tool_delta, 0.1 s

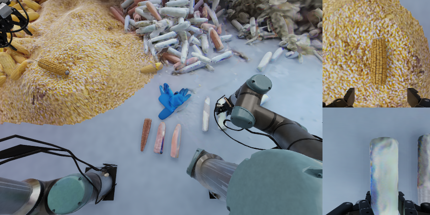R 353 712 256, 0 100 0, -98 0 18, 44. L -584 433 475, -7 100 2, -33 -1 -94, 88. Camera 753, 1 93 38, 100 -1 0

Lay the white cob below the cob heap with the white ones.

R502500501500500498459 L500500500500500500499
